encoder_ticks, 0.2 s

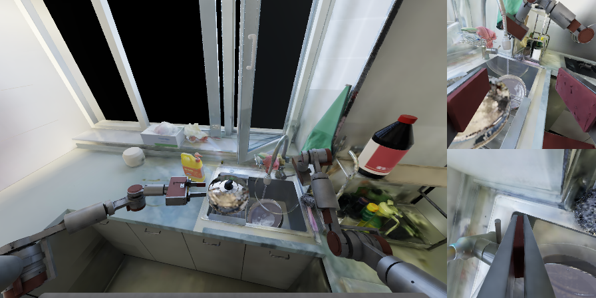R joints 141 -87 -85 -62 -19 85 77, 693 -450 364, 41 -33 -85, -91 -14 -39, 0. L joints -118 -57 149 -86 47 -37 -91, 513 115 477, 14 -98 -17, -97 -17 17, 62. Torso joints 234. Base. Camera 55 0 1034, 82 2 -58, 1 -100 -3
3654,1055,1085,1348,1829,3015,2922,0,708,1398,3748,1072,2583,1629,1015,62,234,0,0,2048

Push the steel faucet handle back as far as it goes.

3673,1056,1089,1392,1831,3001,2925,0,708,1398,3748,1073,2583,1629,1015,62,234,0,0,2048
